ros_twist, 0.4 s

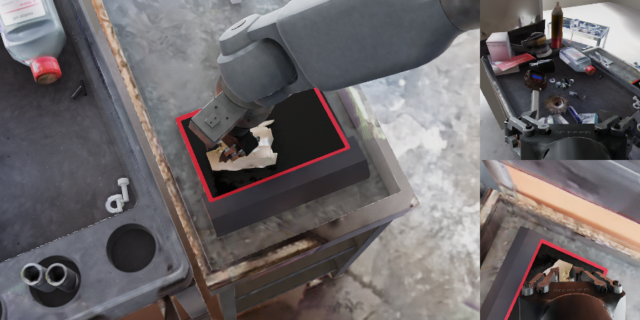R 416 1 -101, 1 22 -97, 81 58 14, 23. L 291 455 174, 73 -33 -59, -38 -92 5, 102. Camera 79 25 865, 31 -6 -95, -18 -98 0

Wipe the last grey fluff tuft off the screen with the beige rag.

right_twist: {linear: {x: 0.039, y: 0.008, z: -0.016}, angular: {x: 0.01, y: 0.00, z: -0.02}}
right_gripper: {position: 0.017}
left_twist: {linear: {x: 0.000, y: 0.000, z: 0.000}, angular: {x: 0.00, y: 0.00, z: 0.00}}
left_gripper: {position: 0.102}
